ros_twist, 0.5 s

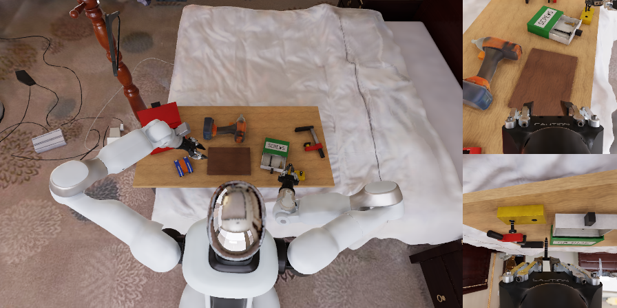R 468 -250 226, 92 -20 -35, 21 98 0, 14. L 489 155 265, 20 -54 -82, -94 -34 0, 50. Camera -168 6 1376, 51 2 -86, 5 -100 1

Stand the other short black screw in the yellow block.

right_twist: {linear: {x: -0.019, y: -0.016, z: -0.020}, angular: {x: -0.07, y: -0.29, z: -0.01}}
right_gripper: {position: 0.000}
left_twist: {linear: {x: 0.000, y: 0.000, z: 0.000}, angular: {x: 0.00, y: 0.00, z: 0.00}}
left_gripper: {position: 0.050}
